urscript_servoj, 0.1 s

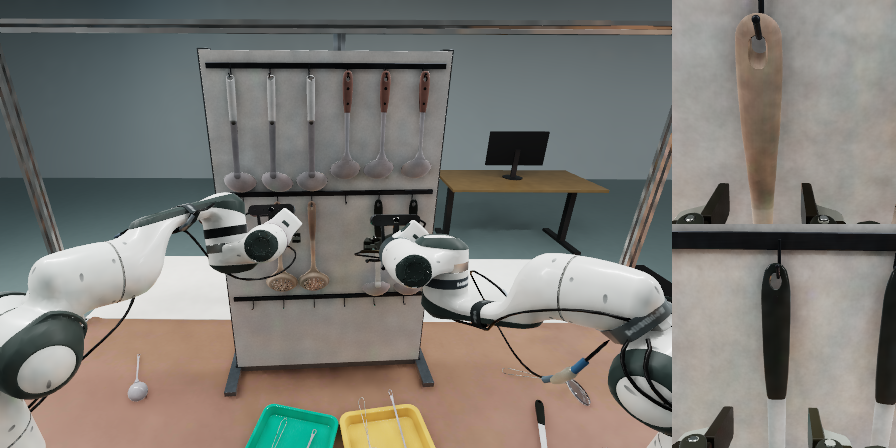R joints -2 -7 40 -108 -79 148 91, 599 -127 596, 97 6 -24, 6 -100 1, 51. L joints -10 -2 -26 -104 71 142 -84, 646 187 578, 93 6 -37, 7 -100 2, 49. Camera -394 -2 1057, 92 1 -38, 2 -100 0
servoj([-0.0352, -0.1290, 0.6896, -1.8903, -1.3702, 2.5777, 1.5887]) # right
rq_move(108) # right
servoj([-0.1774, -0.0320, -0.4487, -1.8129, 1.2428, 2.4831, -1.4744]) # left
rq_move(114) # left

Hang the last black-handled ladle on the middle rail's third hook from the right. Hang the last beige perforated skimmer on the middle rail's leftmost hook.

servoj([-0.0346, -0.1523, 0.6664, -1.9187, -1.2986, 2.5998, 1.5446]) # right
rq_move(107) # right
servoj([-0.1823, -0.0746, -0.4513, -1.8472, 1.2144, 2.4737, -1.4614]) # left
